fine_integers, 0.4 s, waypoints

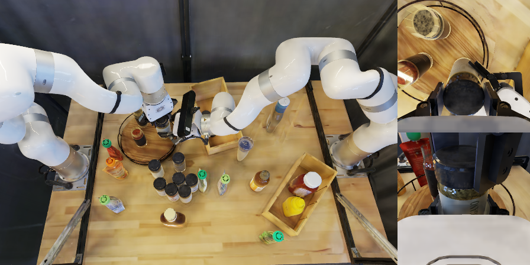R 120 188 86, 15 93 -34, 99 -16 0, 55. L 120 186 147, 0 0 -100, 51 -86 0, 54. Camera -336 69 984, 43 -2 -90, -5 -100 0
11976,18773,8555,-16005,-13609,-11251,5529,12049,18625,14740,30271,8392,62,5447

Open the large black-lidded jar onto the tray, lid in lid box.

11923,18778,8566,-16001,-13617,-11237,1455,12023,18615,14761,29648,10391,59,1286
